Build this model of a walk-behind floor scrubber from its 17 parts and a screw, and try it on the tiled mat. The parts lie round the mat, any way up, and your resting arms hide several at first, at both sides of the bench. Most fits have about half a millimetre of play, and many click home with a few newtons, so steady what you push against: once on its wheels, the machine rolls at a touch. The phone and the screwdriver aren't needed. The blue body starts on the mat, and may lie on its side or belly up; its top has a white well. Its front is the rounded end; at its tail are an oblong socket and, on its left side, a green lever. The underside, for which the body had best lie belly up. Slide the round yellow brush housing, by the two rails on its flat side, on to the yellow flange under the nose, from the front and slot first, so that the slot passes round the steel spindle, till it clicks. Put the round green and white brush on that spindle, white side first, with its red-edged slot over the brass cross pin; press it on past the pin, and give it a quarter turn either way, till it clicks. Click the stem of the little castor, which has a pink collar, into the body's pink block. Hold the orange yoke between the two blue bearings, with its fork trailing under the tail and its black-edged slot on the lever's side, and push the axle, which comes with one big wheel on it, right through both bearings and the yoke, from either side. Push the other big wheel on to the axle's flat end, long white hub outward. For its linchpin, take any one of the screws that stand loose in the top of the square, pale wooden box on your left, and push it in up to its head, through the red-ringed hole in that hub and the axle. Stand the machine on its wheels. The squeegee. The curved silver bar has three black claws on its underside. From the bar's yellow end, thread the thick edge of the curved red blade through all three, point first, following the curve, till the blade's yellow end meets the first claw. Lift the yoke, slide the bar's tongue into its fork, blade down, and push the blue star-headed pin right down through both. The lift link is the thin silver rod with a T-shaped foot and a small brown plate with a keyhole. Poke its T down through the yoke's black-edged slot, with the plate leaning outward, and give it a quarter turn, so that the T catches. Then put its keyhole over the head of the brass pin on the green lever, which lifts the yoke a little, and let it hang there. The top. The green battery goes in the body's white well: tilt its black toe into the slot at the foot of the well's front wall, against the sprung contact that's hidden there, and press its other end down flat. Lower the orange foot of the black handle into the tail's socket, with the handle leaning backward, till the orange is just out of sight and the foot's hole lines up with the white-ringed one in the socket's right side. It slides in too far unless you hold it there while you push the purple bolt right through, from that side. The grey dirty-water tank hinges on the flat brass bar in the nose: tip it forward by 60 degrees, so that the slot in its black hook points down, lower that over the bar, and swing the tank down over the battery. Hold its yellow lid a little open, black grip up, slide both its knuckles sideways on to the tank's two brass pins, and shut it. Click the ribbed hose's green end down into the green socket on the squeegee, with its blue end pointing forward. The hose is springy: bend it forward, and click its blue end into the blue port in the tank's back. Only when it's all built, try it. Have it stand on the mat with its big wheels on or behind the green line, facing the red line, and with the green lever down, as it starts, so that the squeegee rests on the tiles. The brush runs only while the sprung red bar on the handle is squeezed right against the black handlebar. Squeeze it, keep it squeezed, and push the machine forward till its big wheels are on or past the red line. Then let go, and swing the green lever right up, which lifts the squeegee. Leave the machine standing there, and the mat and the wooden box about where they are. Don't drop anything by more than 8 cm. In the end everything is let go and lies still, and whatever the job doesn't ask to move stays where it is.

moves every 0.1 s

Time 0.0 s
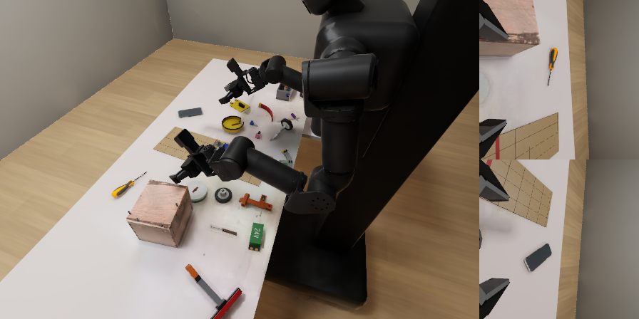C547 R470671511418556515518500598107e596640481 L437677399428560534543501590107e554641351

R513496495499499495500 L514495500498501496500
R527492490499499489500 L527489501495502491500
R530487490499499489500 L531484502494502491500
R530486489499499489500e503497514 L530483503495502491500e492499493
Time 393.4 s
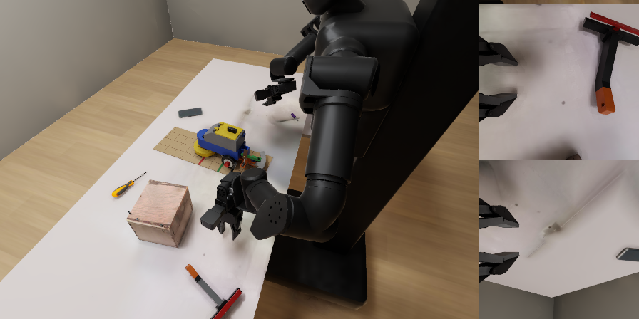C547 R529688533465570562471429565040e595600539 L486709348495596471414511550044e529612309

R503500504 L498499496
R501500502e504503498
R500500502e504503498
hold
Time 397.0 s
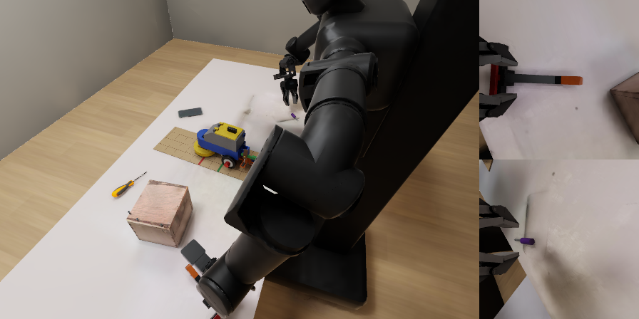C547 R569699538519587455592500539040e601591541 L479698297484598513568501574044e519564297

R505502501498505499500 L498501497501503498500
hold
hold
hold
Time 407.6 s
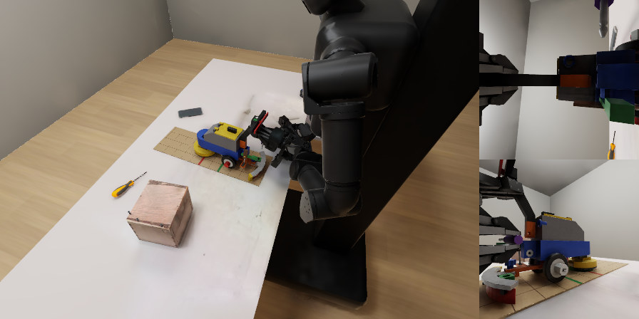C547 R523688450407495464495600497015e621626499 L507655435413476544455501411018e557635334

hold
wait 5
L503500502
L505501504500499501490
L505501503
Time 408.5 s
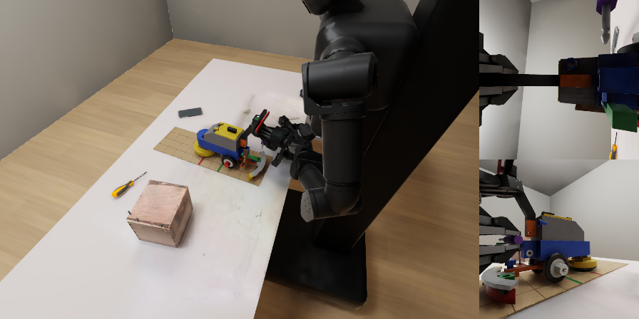C547 R523688450407495464495600497015e621626499 L508654436413475543455500411018e558635335

L503501502
L501501500
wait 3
L500502499
L500503499
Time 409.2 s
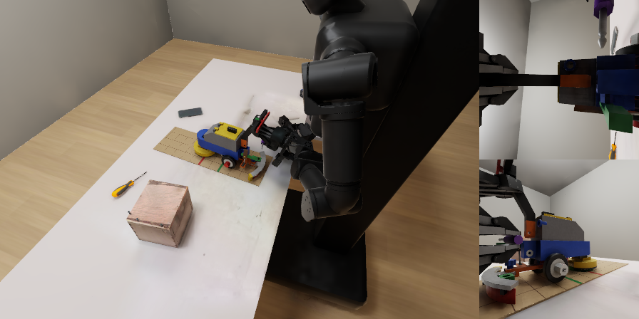C547 R523688450407495464495600497015e621626499 L508655436413475543456500410018e558635336

L500503499
L500503500
L500503500
L499502500
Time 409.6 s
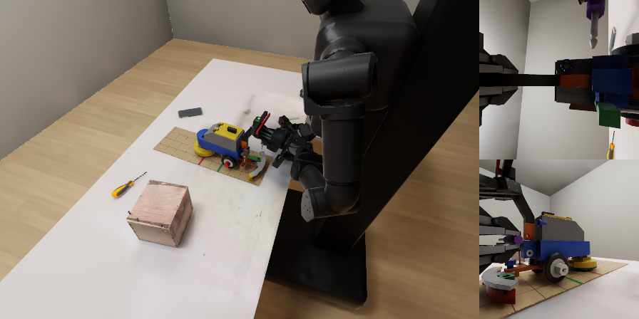C547 R523688450407495464495600497015e621626499 L508656435413476543456500410018e559636336

L499502501
L499503501e506500503
L500503500e506500503
L500504499
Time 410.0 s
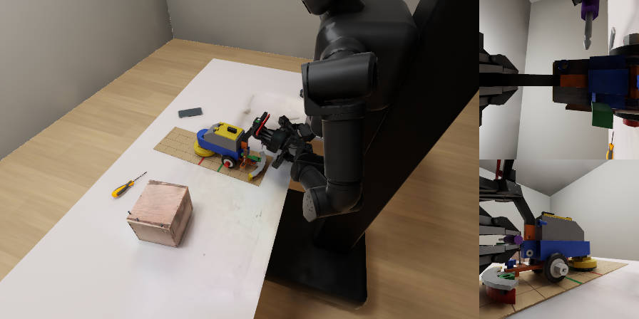C547 R523688450407495464495600497015e621626499 L508658436413475543455500410018e560636337

L499503500
L499503500
L499503500
L499503500
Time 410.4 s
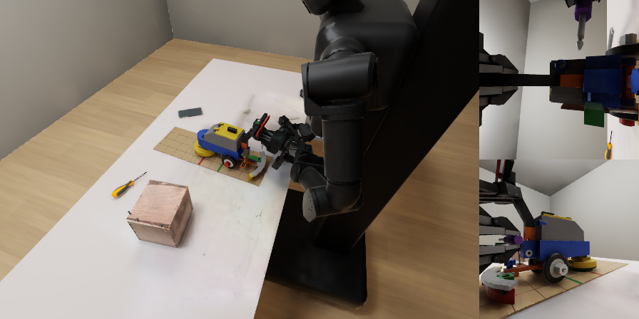C547 R523688450407495464495600497015e621626499 L508659436413475543456500410018e560636338

hold
hold
hold
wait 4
L500502500499500500507
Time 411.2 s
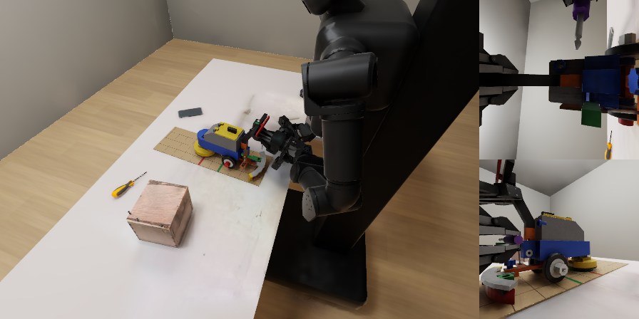C547 R523688450407495464495600497015e621626499 L508659436413475543456500410018e559636338

L500503500499500499500
L500506501
L500507501
L500507500
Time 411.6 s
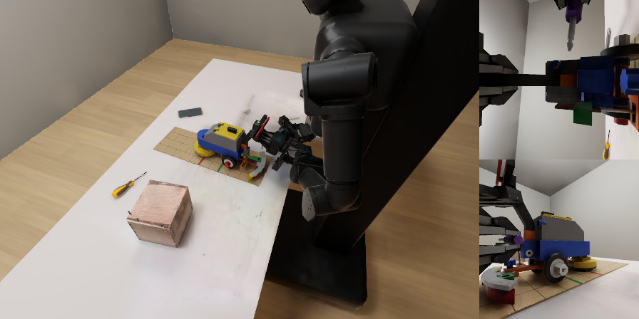C547 R523688450407495464495600497015e621626499 L508661436413476543456500410018e559637339

L500507499
L500507500
L500507500
L500507500e505501505
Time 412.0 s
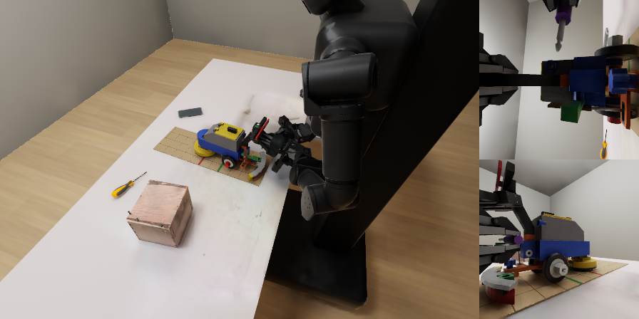C547 R523688450407495464495600497015e621626499 L508664436413476543455500410018e559637340

L500507500e506501505
L500508499
L500508500
L500505500
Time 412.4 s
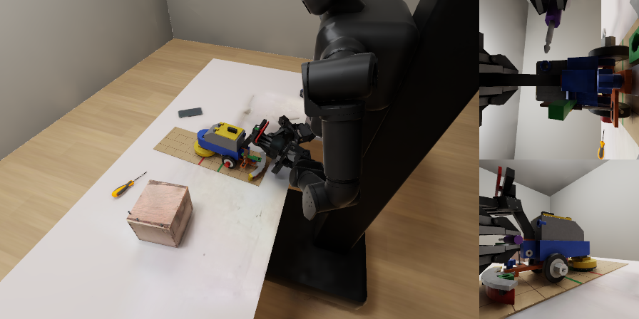C547 R523688450407495464495600497015e621626499 L508667436413476543456500410018e560638342

L499503500
L500503500
L500503500
hold
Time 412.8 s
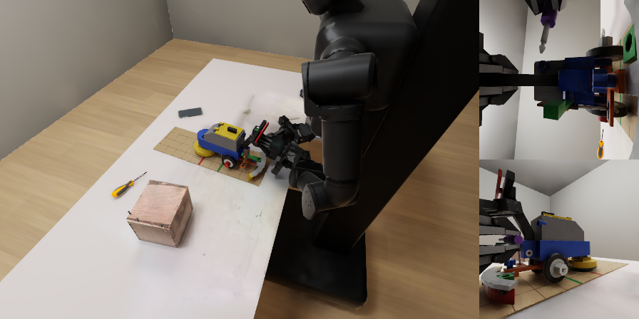C547 R523688450407495464495600497015e621626499 L508668436413476543456500410018e560638343

hold
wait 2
R492507508501508498490 L500500500500500500490
R485512514501515497490 L500499500
R489508509500511498490
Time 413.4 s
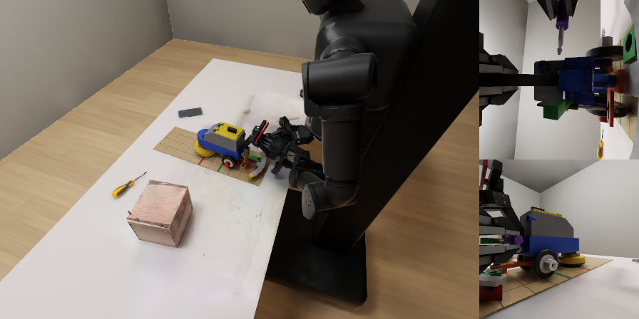C547 R519691453403497475497600499015e621628494 L508668436413476543456500410018e560638343

R491508508500509498490
R490509511501510498490
R490507508501509499490
R492506507500507499490
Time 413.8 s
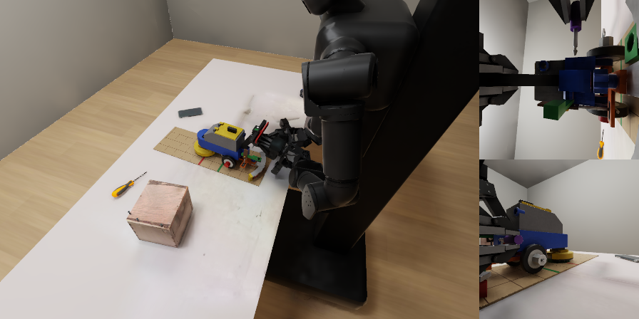C547 R516694457401499487499600500015e620630489 L508667436413476543456500410018e560638343

R494505505500505499490
R495503501500503499490
R494502498500503499490
R494502496
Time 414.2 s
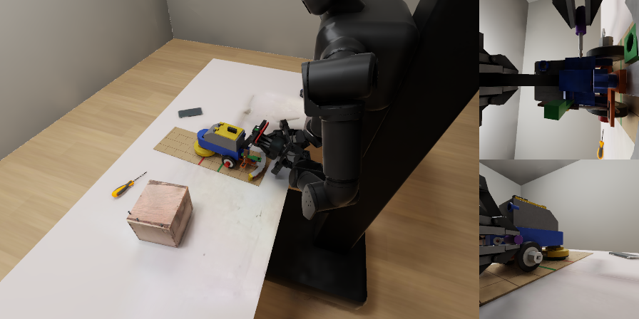C547 R513695457400500492500600500015e619631486 L508667436413476543456500410018e560638343

R494502495500502500490
R495502496
R497501497
hold
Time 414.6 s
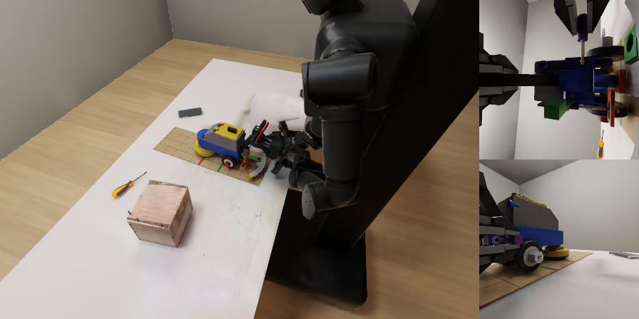C547 R512695456400500494500600500015e618632484 L508667436413476543456500410018e560638343

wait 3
R500500499
R500500498
R499500497
R499500496
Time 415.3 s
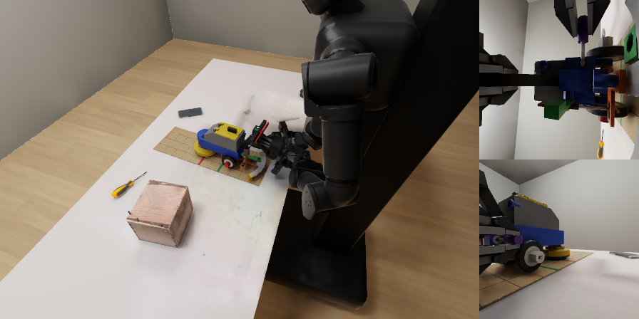C547 R512695455400500494500600500015e617632483 L508667436413476543456500410018e560638343

R498500496
R498500497
R498500497
R499500496
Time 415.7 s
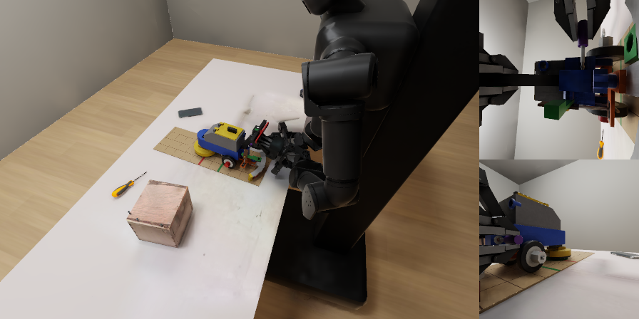C547 R511695453400500494500600500015e617633482 L508667436413476543456500410018e560638343

R499500496
R498500497
R498500497
R498500496
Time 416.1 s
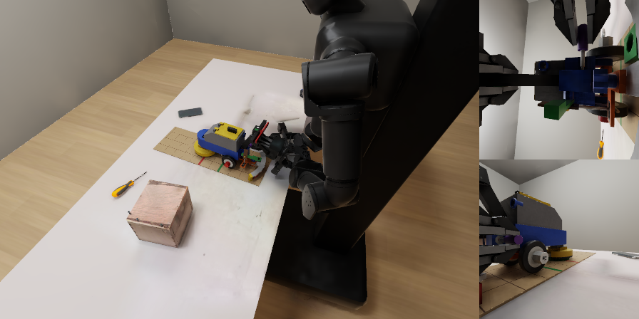C547 R510696452400500494500600500015e616633481 L508667436413476543456500410018e560638343

R498500495
R498500495
R498500496e495502502
R498500496e495502503
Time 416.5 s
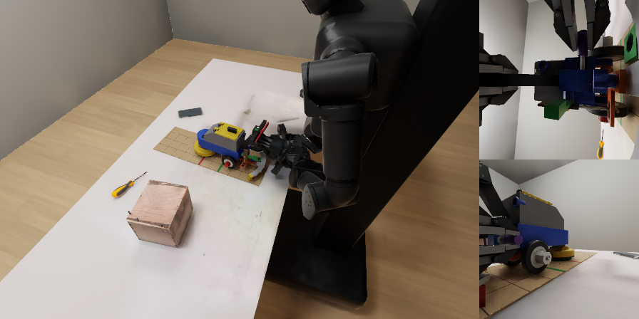C547 R509696450400500494500600500015e615634481 L508667436413476543456500410018e560638343

R498500496
R498500496
R498500496
R499500497
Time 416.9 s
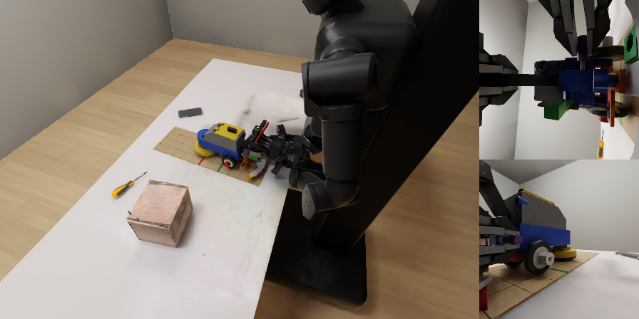C547 R509696449400500494500600500015e614634480 L508667436413476543456500410018e560638343

hold
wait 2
R499500498
R498500496
R498500496
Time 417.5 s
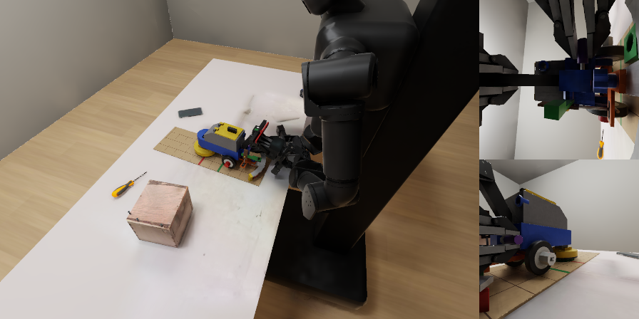C547 R508696448400500494500600500015e614635480 L508668436413476543456500410018e560638343

R498500496
R498500496
R498500495
R498500495
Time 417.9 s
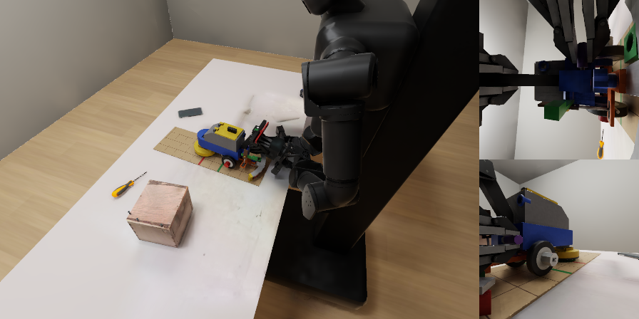C547 R507696446400500494500600500015e613635479 L508668436413476543456500410018e560638343

R498500495
R498500495e494502503
R498500495e494502503
R499500496
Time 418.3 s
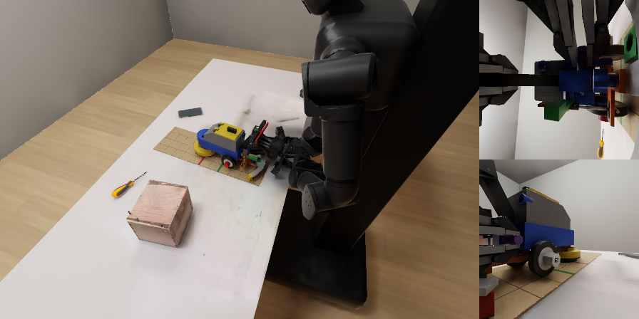C547 R507696445400500494500600501015e612636479 L508668436413476543456500410018e560638343

R500500497
R500500497
R500500497
R500500497
R500500497
R500500497
R500500497
R500500497
R500500497
R500500497
R500500497
R500500497
R500500499
R500500500 L500500500
R500500500500500499514 L500500500500501500514
R500500500500500499508 L500500500500501500512
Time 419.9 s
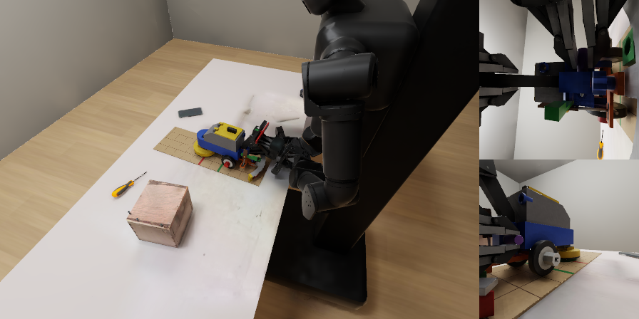C547 R506696445400501494501600501019e611636479 L509668436413477544455500411024e560638343

R501499500499500500505 L499500499500500500509
R501500501 L496500497
L496500497
L496500497
L496500497
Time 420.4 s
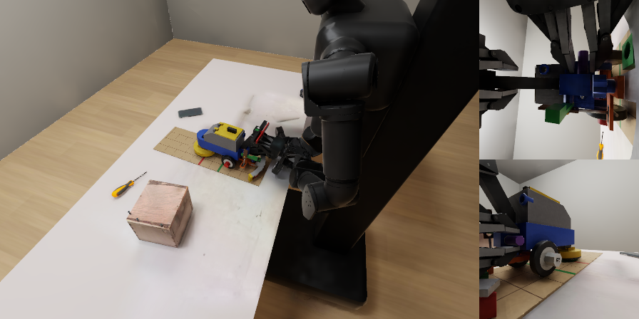C547 R506695444400501494501600500022e612635479 L509668436414477545454500411029e560638343

R505500505 L501502494
R509499507 L508503492
R510498509 L513504493
R510498509 L514504494
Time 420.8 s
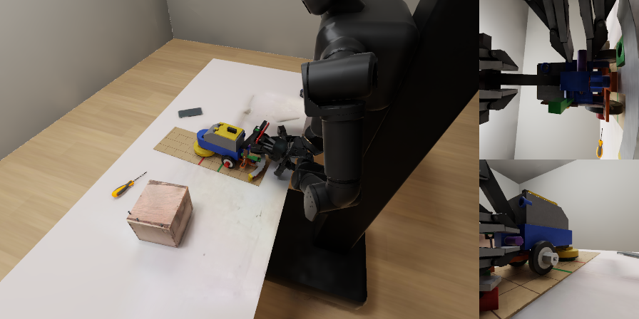C547 R510695447400501494501600500022e614634481 L512668434413476544455500411029e561637342

R514497511 L518506491
R516497512 L520507489
R515498511 L519507491
R508498507 L511504495
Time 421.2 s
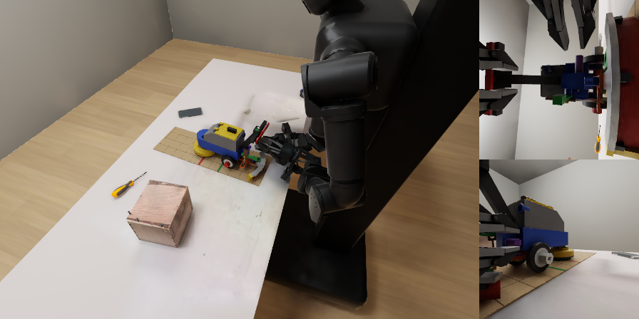C547 R515694451400501494501600500022e618632484 L519671430413476544455500411029e563637341

R507498506 L509503496
R507498506 L510502495
R507499506 L510503495
R506498505 L508503496
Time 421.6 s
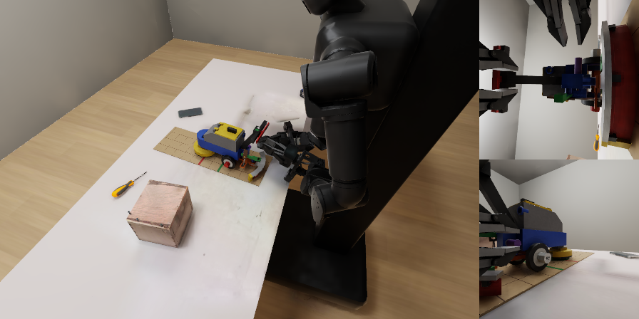C547 R518694453400501494501600500022e620631486 L522671429413476544455500411029e565636341

R506498505 L507502496
R505499505 L508502497
R505499505 L508502496
R505498505 L507502497
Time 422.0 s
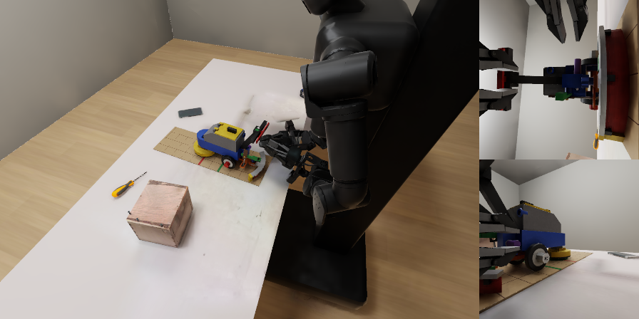C547 R520693454400501494501600500022e621630487 L525672427413476544455500411029e565636340

R503499503 L504502498
hold
hold
hold
hold
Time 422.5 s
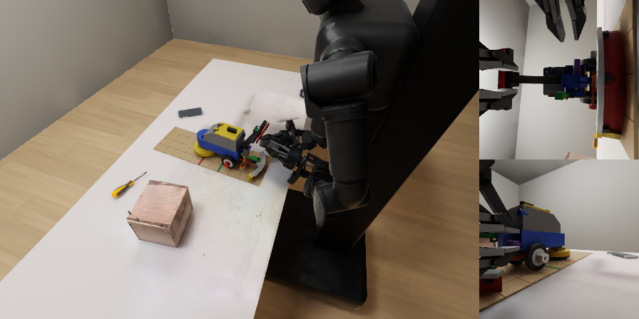C547 R520693455400501494501600500022e622629489 L525673427413477544455500411029e566636340

R508500513501499496523
R516501525501498491523
R521502531501498489515
R520500529500498489500
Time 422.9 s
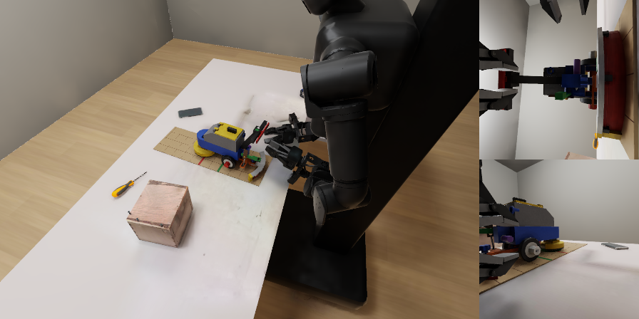C547 R526694465401514492514599501044e626622498 L526673427413477544455500411029e566636340

R520500528500497489500
R520500529500497489500
R520501529500498489500e510472527
R520500529500497489500e508471525
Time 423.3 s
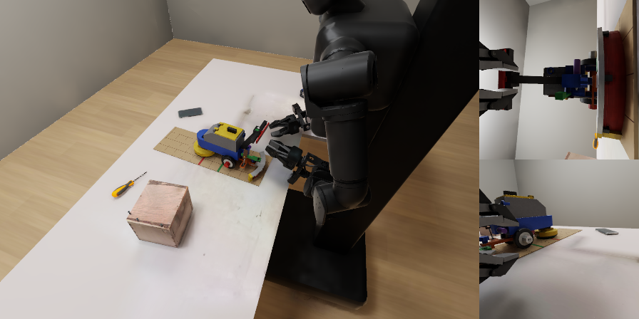C547 R534695476405530488530595501044e630611511 L526673427413477544455500411029e566636340

R521501529501497489500
R520500530501498489500
R520501528500498489500
R520500529501497489500
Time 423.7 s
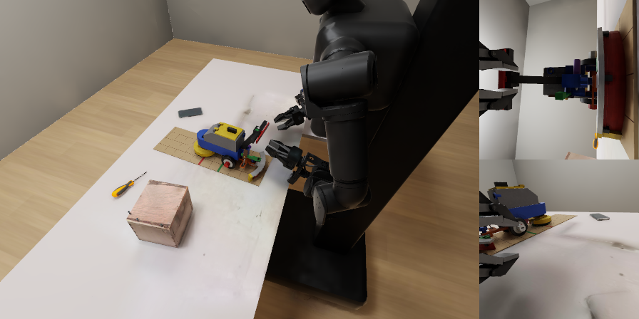C547 R543695489412545486545589503044e629599523 L526673427413477544455500411029e566636340

R520501529501497489500
R520501528500497489500
R521501528500497488500
R521501528501496488500
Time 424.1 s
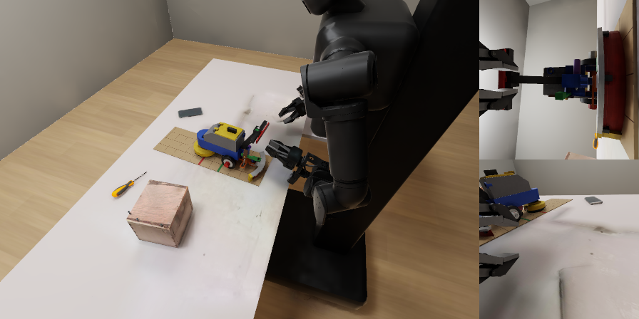C547 R551696501421559483560580504044e622586534 L526673427413477544455500411029e566636340

R520501528501496489500
R520501528500497489500
R521501528500497489500
R521501527501496489500
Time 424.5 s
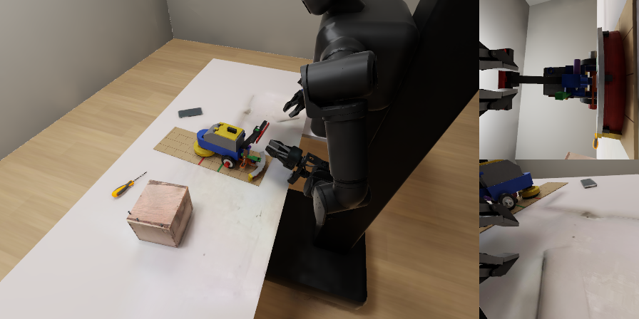C547 R559696513432571480571570506044e607574544 L526673427413477544455500411029e566636340

R521502529501496488500
R522502529500496488500
R522502531501496488500
R521502532502497488500
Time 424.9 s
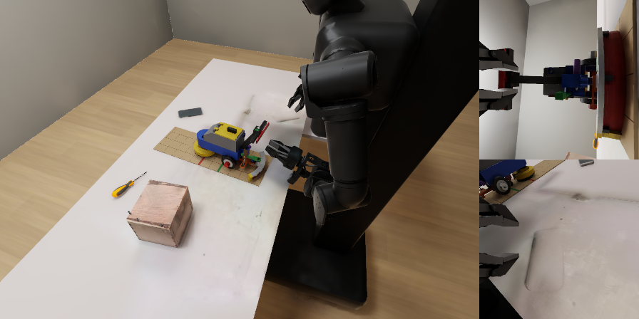C547 R568697525447581477582556510044e592567547 L526673427413477544455500411029e566636340

R520502532501497489500
R520501532501497489500
R521501533501497489500
R520501532501497489500e499494500
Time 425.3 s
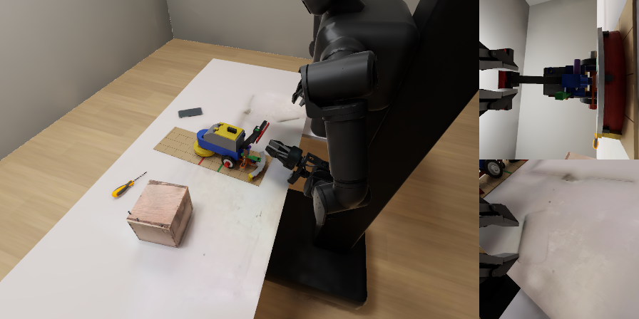C547 R577698537462589475590542513044e585563548 L526673427413477544455500411029e566636340

R521502533502497488500e504496500
R518501533501498489500
R519501533501498490500
R519501533502497490500
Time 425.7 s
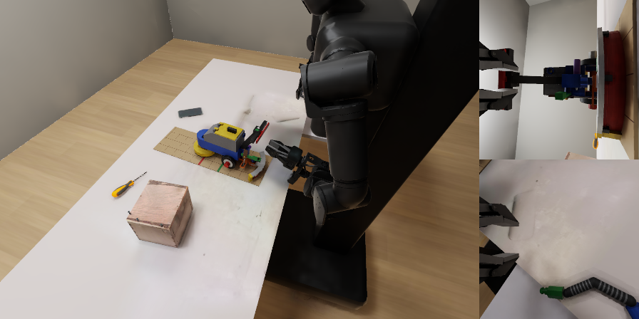C547 R585698549478594475595527516044e586563548 L526673427413477544455500411029e566636340

R520501533501497489500e510506500
R520501533501497489500e516509499
R509501521502499495500
R507501518501499495500
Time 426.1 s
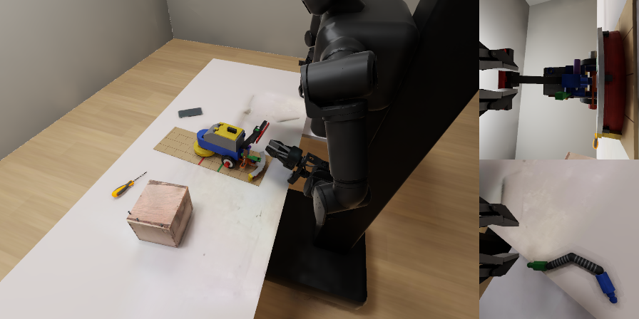C547 R592698559491596475597514520044e589566548 L526673427413477544455500411029e566636340

R513501518500499493500
R512501521501499494500
R508501512501499496500
R507501510501499497500e510507499
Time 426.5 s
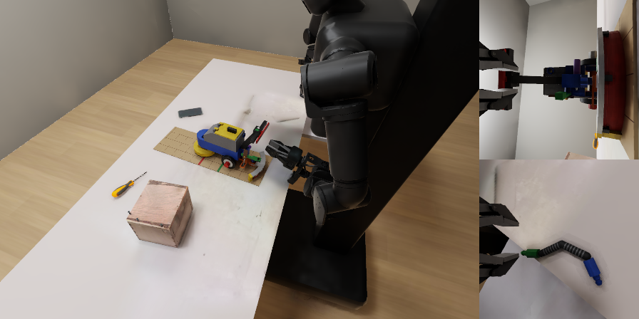C547 R596699565499597475597506522044e591569547 L526673427413477544455500411029e566636340

R509501510500499496500e510509498
R506501511501500497500
R506501509
R507500507500500497500
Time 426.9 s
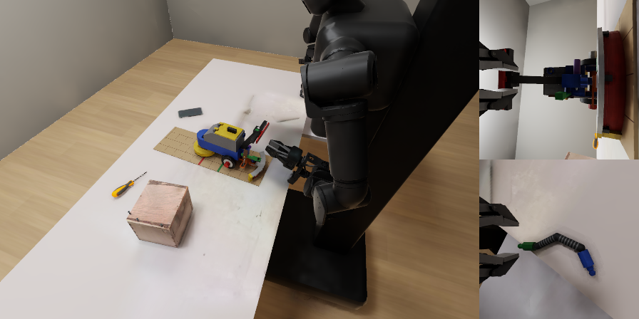C547 R598699569503597475598503522044e592572547 L526673427413477544455500411029e566636340

R506500508500499497500
R505500508500499497500
R506500507500500497500
R504501505
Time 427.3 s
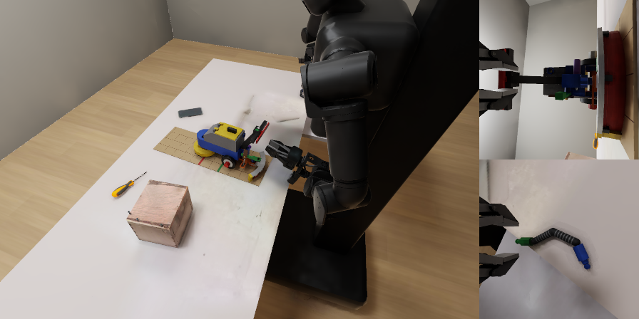C547 R600699571506597475597499522044e589574547 L526673427413477544455500411029e566636340

R503501502
hold
hold
hold
R501513498
